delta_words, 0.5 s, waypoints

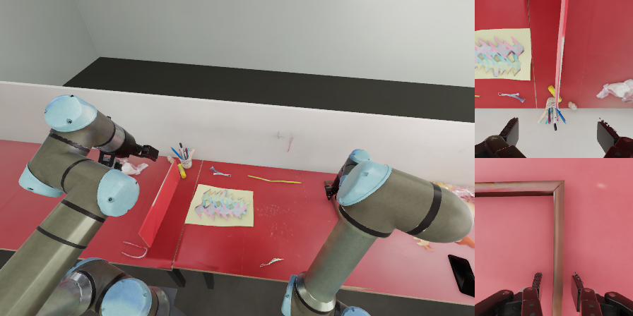R 521 921 578, 0 100 0, -100 0 -4, 36. L -300 530 478, 6 89 45, -99 0 13, 88. Camera 943, 3 74 67, 100 -3 0

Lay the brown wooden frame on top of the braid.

R down 6 near 1 ccw 1 close 36
